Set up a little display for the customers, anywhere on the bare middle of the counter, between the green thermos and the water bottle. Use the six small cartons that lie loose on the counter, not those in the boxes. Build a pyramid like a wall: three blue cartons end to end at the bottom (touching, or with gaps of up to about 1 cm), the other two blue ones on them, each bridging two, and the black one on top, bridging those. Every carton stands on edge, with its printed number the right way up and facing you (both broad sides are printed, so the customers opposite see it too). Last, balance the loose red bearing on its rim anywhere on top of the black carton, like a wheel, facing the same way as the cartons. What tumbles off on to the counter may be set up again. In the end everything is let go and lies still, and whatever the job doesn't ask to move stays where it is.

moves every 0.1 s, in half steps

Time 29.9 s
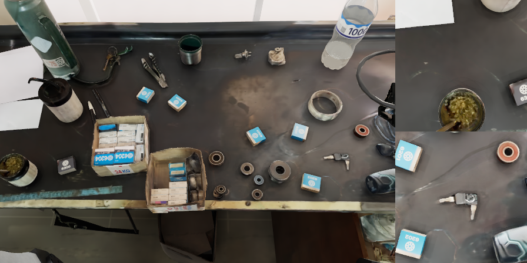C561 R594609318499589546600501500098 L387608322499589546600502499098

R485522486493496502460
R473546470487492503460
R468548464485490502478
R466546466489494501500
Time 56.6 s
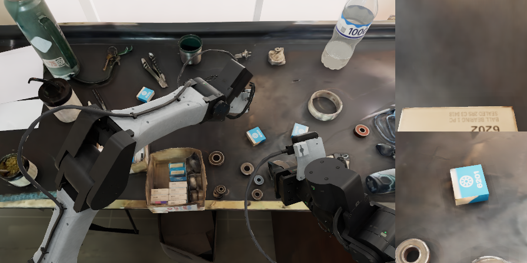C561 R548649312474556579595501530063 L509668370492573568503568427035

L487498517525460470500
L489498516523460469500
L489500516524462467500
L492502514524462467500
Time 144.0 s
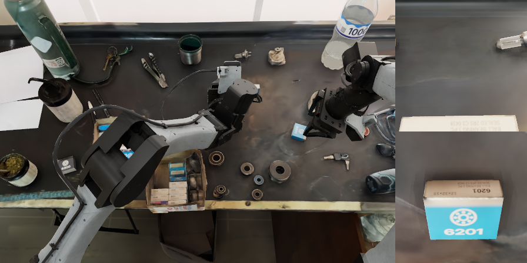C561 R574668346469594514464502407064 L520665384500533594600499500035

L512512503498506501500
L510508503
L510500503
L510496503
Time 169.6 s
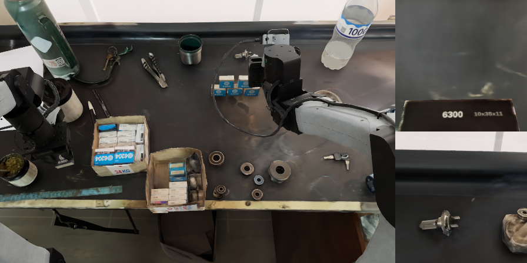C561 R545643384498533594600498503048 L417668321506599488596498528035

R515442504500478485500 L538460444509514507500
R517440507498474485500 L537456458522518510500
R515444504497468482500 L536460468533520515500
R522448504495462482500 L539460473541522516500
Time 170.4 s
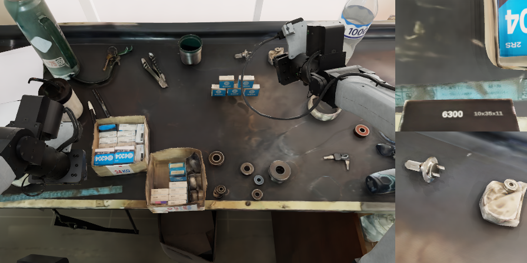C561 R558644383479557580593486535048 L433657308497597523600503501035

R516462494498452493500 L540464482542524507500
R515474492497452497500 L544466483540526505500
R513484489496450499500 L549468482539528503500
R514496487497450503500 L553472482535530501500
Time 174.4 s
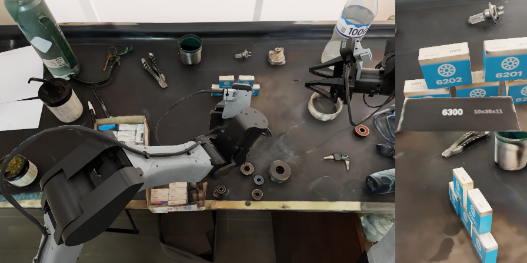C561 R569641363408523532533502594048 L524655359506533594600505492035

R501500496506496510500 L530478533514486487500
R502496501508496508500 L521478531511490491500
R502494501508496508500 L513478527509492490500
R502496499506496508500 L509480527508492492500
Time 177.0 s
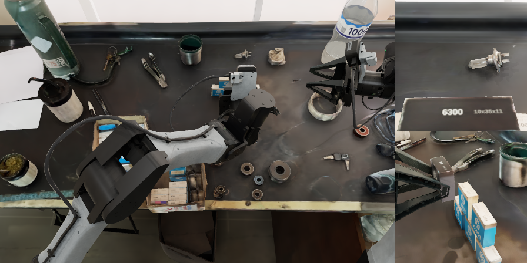C561 R570641363406515531531500595048 L527653374500524597600498501035

L507512535497506503500
L512510530495508503500
L511512526495508503500
L508510517496506501500
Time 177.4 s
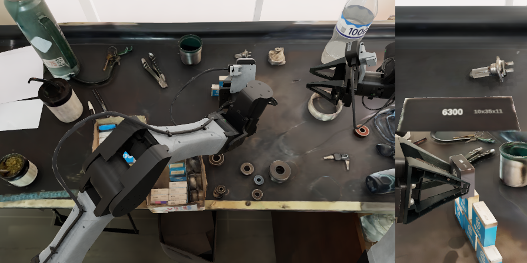C561 R570641363406515531531500595048 L527654379500524597600499500035

L509510513498506501500
L509514511498506501500
L509516513498506501500
L506514514496506501500
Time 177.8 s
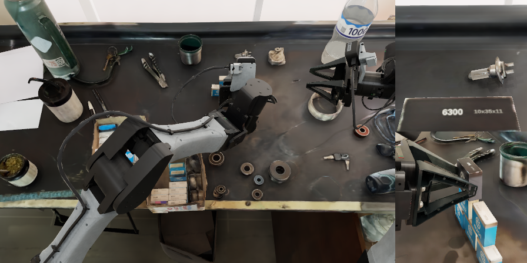C561 R570641363406515531531500595048 L528655381500524597600499500035

L505514512498506501500
L506512510498506499500
L507514506498506501500
L510510503498506499500
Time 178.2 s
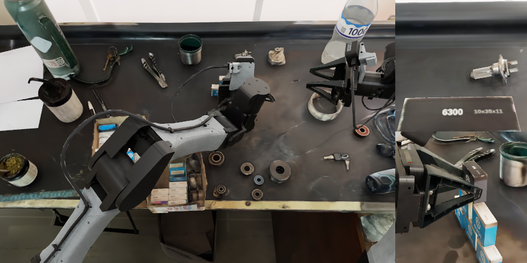C561 R570641363406515531531500595048 L527657383500525597600500500035

L510504501
L508500500
L508500500
L508502500
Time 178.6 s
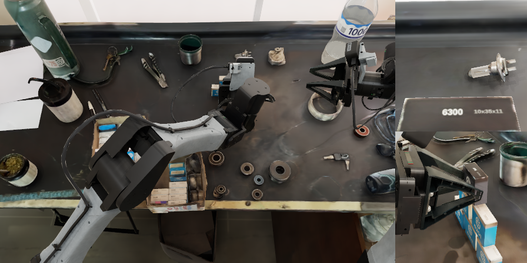C561 R570641363406515531531500595048 L528657383501525597600500499035

L506502500
L504500501
hold
hold
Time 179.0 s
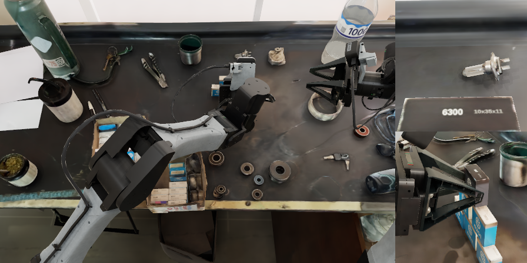C561 R570641363406515531531500595048 L528657383503525597600499497035

hold
hold
R516488496502506492511 L498504499
R531476492504512485511 L498508499498500501500
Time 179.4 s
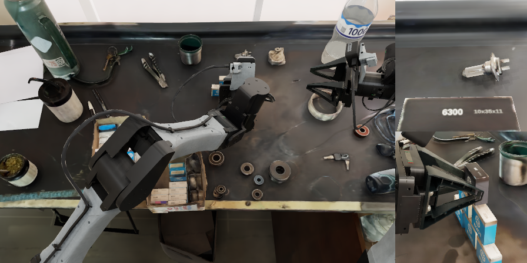C561 R571642363407516532532501595056 L528657383503525597600499497035

R540486492500516471505 L500508500
R541486493496516462500 L500508500
R537494494494514455500 L499508498498498501532
R540498499496514449500 L499510498498498501532
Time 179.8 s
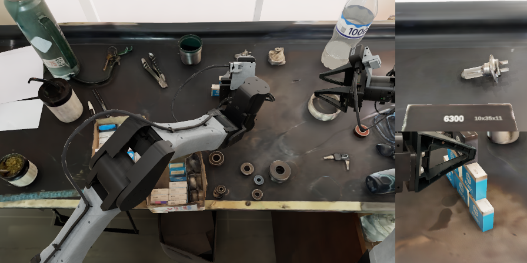C561 R576646360412532536539505592058 L529657383503525597600499497058

R543496504497512445500 L499510498498498501516
R546490505497512445500 L497510497
R546488505497508445500 L498486499502500499500
R549490503496508447500 L502462501505500495500
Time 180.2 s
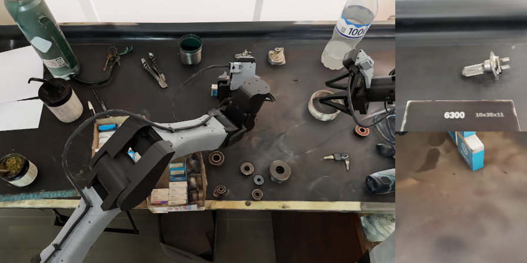C561 R582651359423554534544505590058 L529658383503526597600499497066

R549492503496506449500 L502438501507500491500
R548492501496504449500 L503414503509500490500
R546492500495502451500 L501394502509500490500
R546496500493500452500 L502376501511500489500
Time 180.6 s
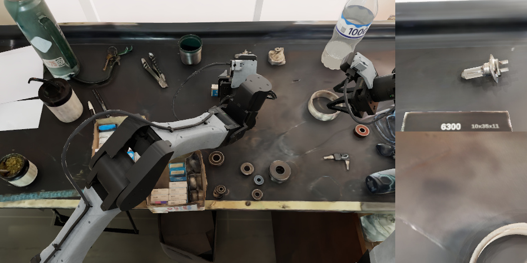C561 R588655357437572530546504588058 L529656384503527596600500497066

R544498498492500454500 L500362500512500487500
R542502499492498454500 L501356498512500487500
R537508496490496456500 L482356497514498485500
R534510497489494457500 L466362497514496485500
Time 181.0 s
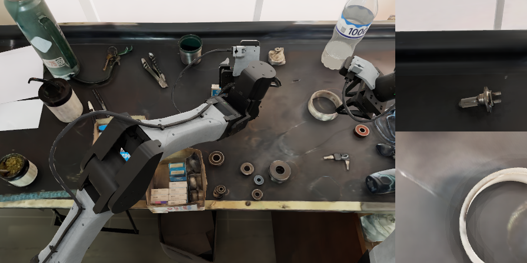C561 R594658355452584524547502588058 L529643384504524597600497497066

R532510498489494464500 L438402493506492493500
R530508498491496466500 L416448489498490501500
R527504499494496469500 L407490484491490510500
R518496503496494476500 L430502485492492508500
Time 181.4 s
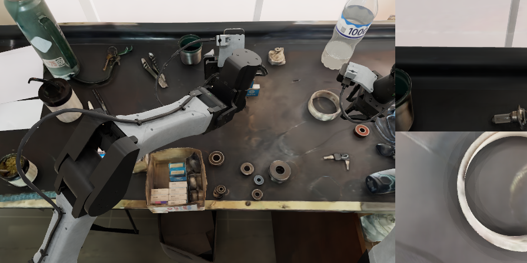C561 R598661353463591517546502589058 L518638384498526597600500502066

R518498501494494476500 L435504486492508500500
R523500498493494473500 L431500485492524492500
R518496501494494476500 L447482487497524489500
R522496502495494474500 L452476493500532485500
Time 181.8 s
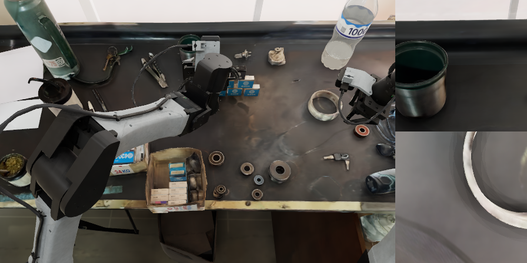C561 R600664351470595512545503589058 L507644384502532595600499498066

R525496501494492471500 L457482490501542482500
R528498497492492469500 L455496483499554483500
R532498497492492469500 L452500485500558484500
R534496497492492469500 L457496482505562483500
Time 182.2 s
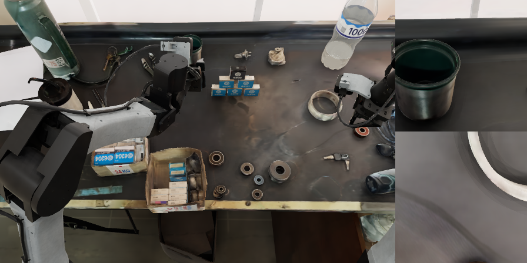C561 R603666349480598506543503590058 L496646386521531593598489482066

R534494497492492469500 L469492477507564483500
R531494500494492469500 L479488469510566486500
R531492502494492469500 L484480467514568487500
R529490502494492471500 L492474460518568488500
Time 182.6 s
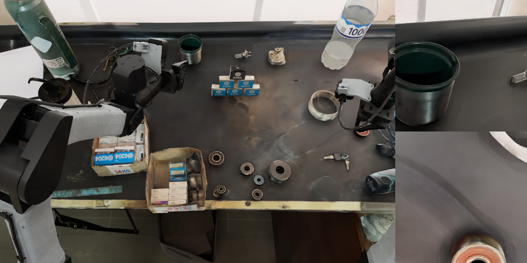C561 R608668347492600500541503591058 L486647387549522584587482454066

R529490502494492471500 L495476457519566491500
R528488504497492474500 L501488451519566493500
R526486505497492474500 L500502448518566497500
R524486505498494477500 L498516448515564500500
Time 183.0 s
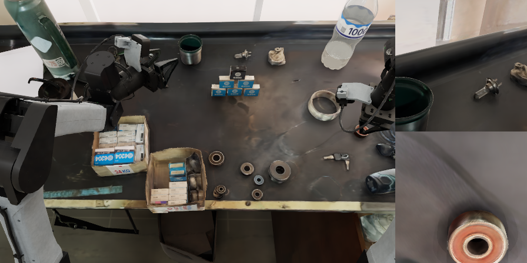C561 R611669346501600496540503592058 L482642385571509570571484431066

R521486506498494479500 L496514447516564500500
R519488505497494481500 L501500444520564502500
R517488507497494481500 L504490441525564501500
R514488508499494483500 L504484441525560501500
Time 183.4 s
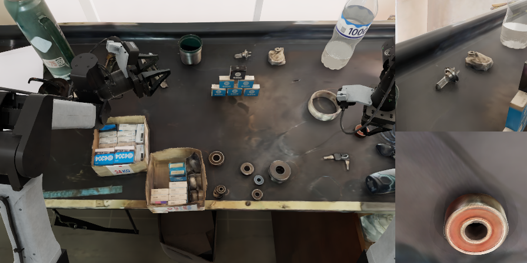C561 R613670345507600494539503592058 L480644379587504549550490414066

R512486510500494485500 L503490443520554502500
R510484509499494487500 L502494449516546502500
R508484508501494490500 L503494459514534502500
R506484510501494490500 L501494465512528501500
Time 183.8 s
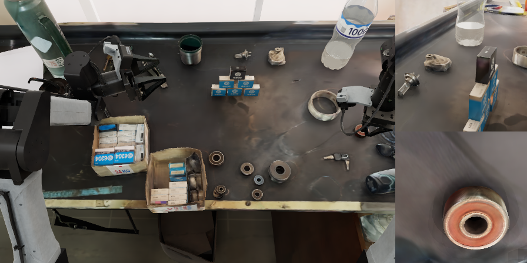C561 R614670345510599493538503592058 L479643374595501532532496405066

R505484512503494490500 L498496468512526503500
R506484510503496490500 L494498471512526503500
R504484509501496490500 L491498473512526501500
R504484509502496492500 L493502473510524501500
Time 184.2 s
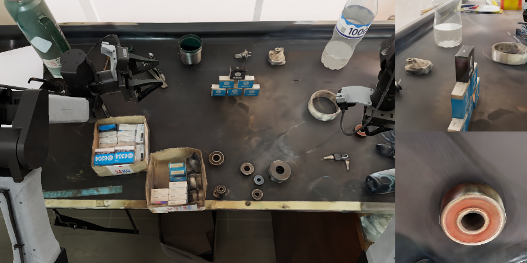C561 R615669345513599493537502593058 L478643371598501522522500402066

R504486507502498494500 L498502477506518502500
R503492503 L501500482504512501500
R501496502 L501494488506508502500
L501494490504506501500
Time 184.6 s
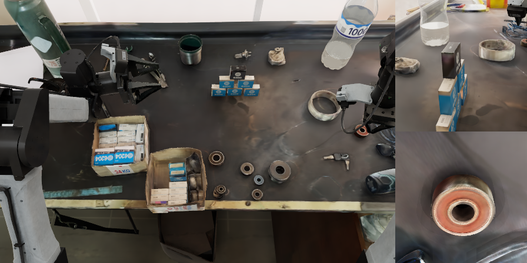C561 R615668346515599493536501593058 L478644370598501518518500402066

L500494492504504499500
L500492492506504500500
L500496494
L499500496
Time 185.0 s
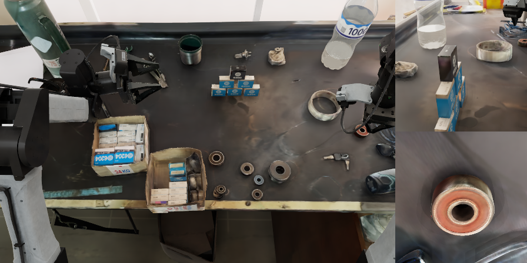C561 R615668346515599493536501593058 L478643369599501516516503401066

hold
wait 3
R499520502
R499538502
R499548502
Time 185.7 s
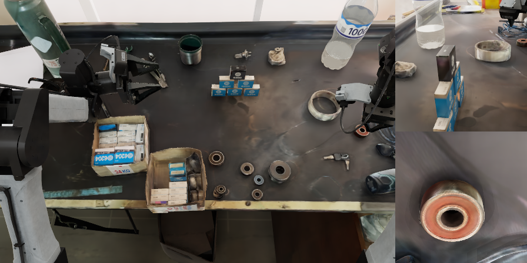C561 R615669348515599495536499593058 L478643369599501516516503401066

R496548491
R496546484493500502500
R498542485
R498538485
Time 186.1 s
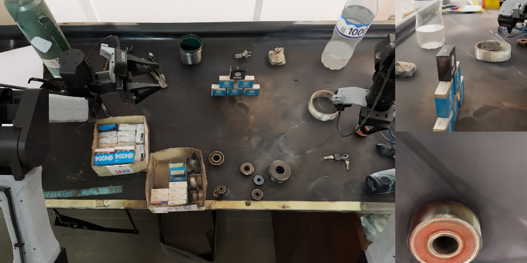C561 R616674348515599495536499593058 L478643369599501516516503401066

R499538483
R499534483
R500534484
R500534484
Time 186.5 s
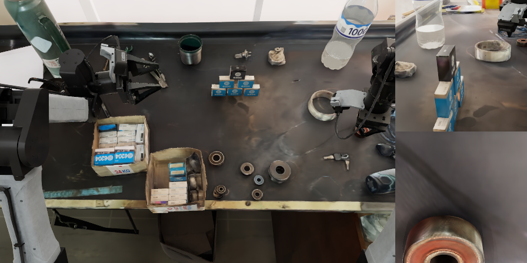C561 R616677348515599495536499593058 L478643369599501516516503401066

R501532482
R501528482
R501522482
R500520484
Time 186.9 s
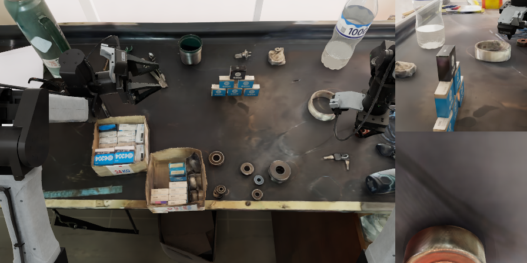C561 R615678348515599495536499593058 L478643369599501516516503401066

R500520484
R500518484
R502514486
R502508492
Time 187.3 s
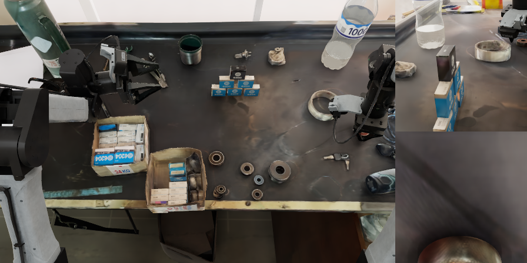C561 R615680346515599493536501593058 L478643369599501516516503401066

R501504496
hold
hold
hold
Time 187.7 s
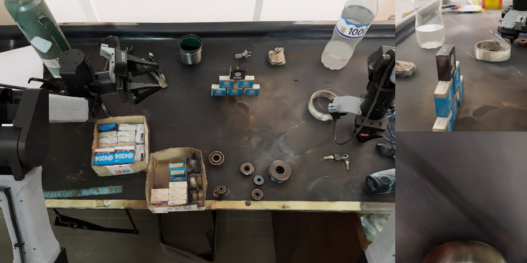C561 R615681346515599492536502593058 L478643369599501516516503401066

R500498500502502501495
R500500500502502501495
R500498500500502500493
R502496501500502500493
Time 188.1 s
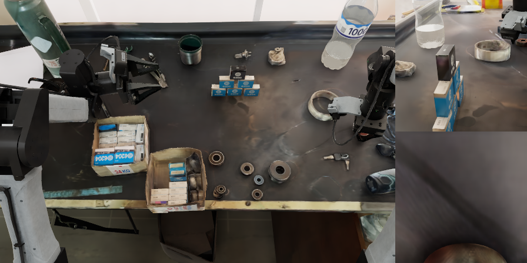C561 R615681346515599493536502593050 L478643369599501516516503401066

R501496502502502501493
R501496502502502501493
R502496501500502500493
R501496502500500500493
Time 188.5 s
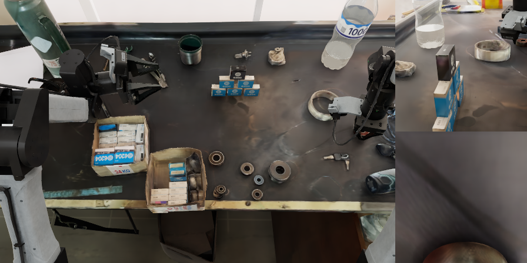C561 R615681346515599493536502593039 L478643369599501516516503401066

R501496504502500499493
R501496504502500499493
R501496502502500501493
R499496502500500500495
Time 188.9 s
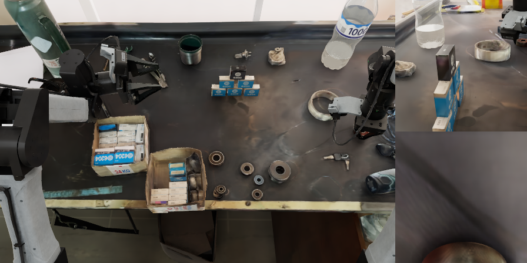C561 R615681346515599493536502593037 L478643369599501516516503401066

R499496502500500500506
R501496504
R501496504
R501496504
R501496504
R501496504
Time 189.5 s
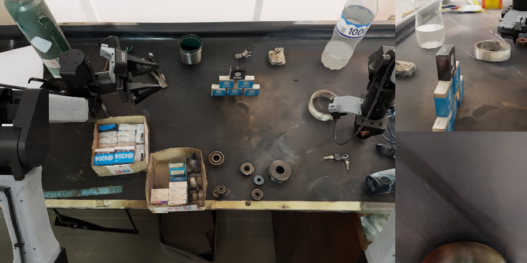C561 R615681346515599493536501593037 L478643369599501516516503401066

R499498502
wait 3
R502490509504500499500
R505478520509500498500
R509448542520500495500
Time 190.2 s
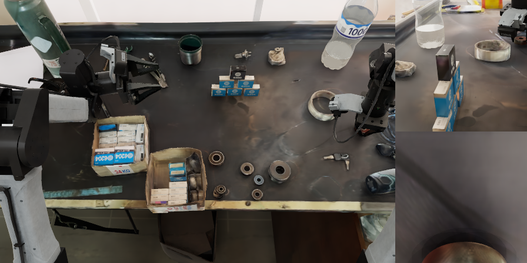C561 R616679348515599495536499593037 L478643369599501516516503401066

R513424558529500494500
R486426527520494495500
R459430491511490497500
R445436468504488499500
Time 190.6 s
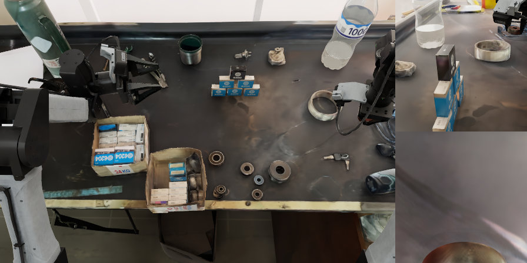C561 R615671352517598503534491594037 L478643369599501516516503401066

R431452450501488498500
R430470437497492497500
R436482432494496498500
R436482455510504493500
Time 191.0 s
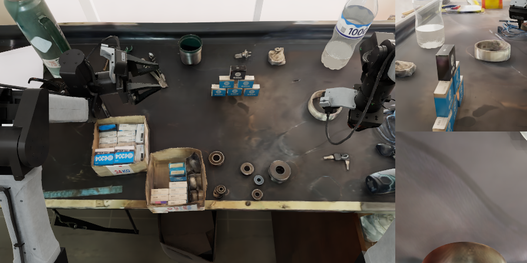C561 R603667344517599502530493595037 L478643369599501516516503401066

R434482477528512487500
R433478494541518487500
R437478497544520490500
R443478497543522493500
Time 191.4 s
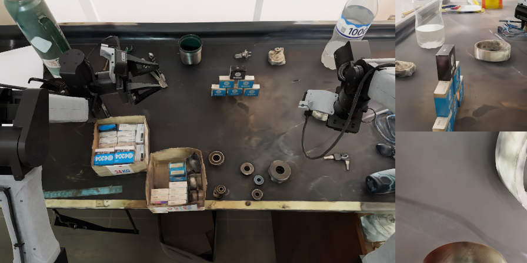C561 R591665345521595522533472590037 L478643369599501516516503401066

R443482495542524497500
R443482497543524502500
R445482497545524504500
R447480496545524509500
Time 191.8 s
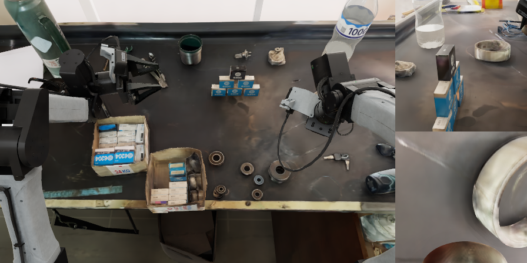C561 R580663347522588543542452577037 L478643369599501516516503401066

R447480496544524512500
R447480496543524516500
R447482496543524518500
R449482496540524521500
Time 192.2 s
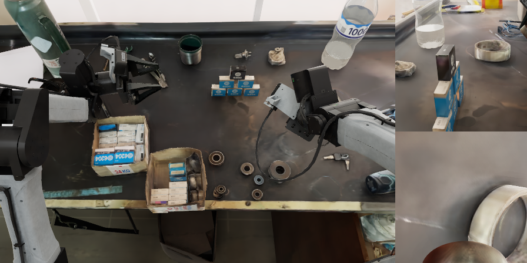C561 R569660350518577561553440561037 L478643369599501516516503401066

R452482495539524523500
R451480497539524525500
R452480495538522527500
R451480497537522531500
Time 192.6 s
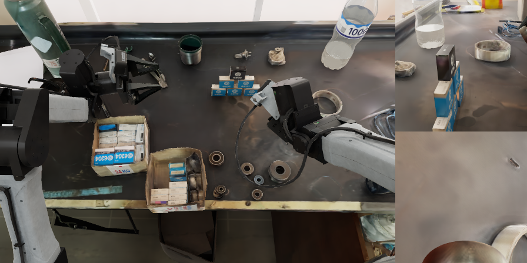C561 R558658352512566574566438543037 L478643369599501516516503401066

R454482495536520533500
R454484495534520534500
R456490494530520535500
R456496494527518537500
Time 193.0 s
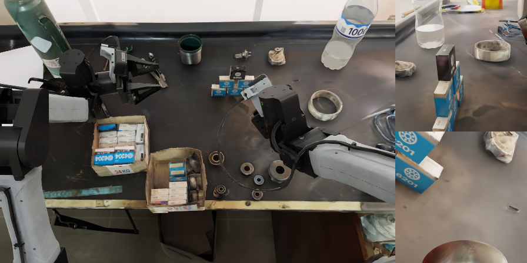C561 R547652355505550586580446526037 L478643369599501516516503401066

R458504494523518536500
R460508493521516537500
R460504495521516537500
R463500498520516539500
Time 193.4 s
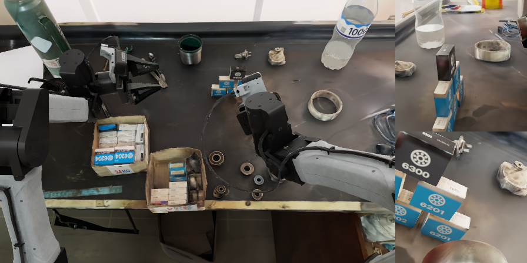C561 R537650357500538593591462515037 L478643369599501516516503401066

R467500499520516539500
R472494503520516541500
R476490506520516541500
R482486512522516541500
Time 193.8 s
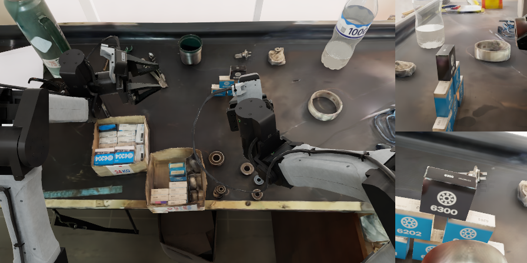C561 R532648358498528596597479508037 L478643369599501516516503401066

R487478517521516543500
R493482519516514531500
R495482517513510522500
R498484516511506513500
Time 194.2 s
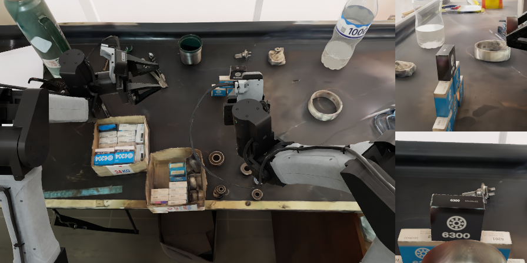C561 R530647362499520598600495502037 L478643369599501516516503401066

R500486516507504510500
R501488519508504508500
R499488512506504508500
R502490509505504505500
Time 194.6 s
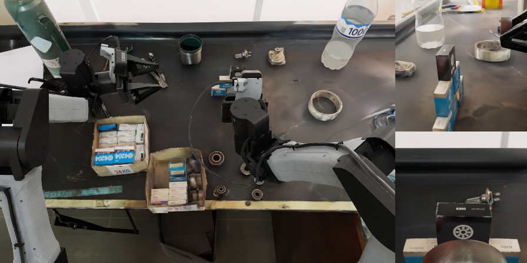C561 R528647363499518598600499501037 L478643369599501516516503401066

R503488505505502505500
R503488505505502504500
R503490503
R501490502
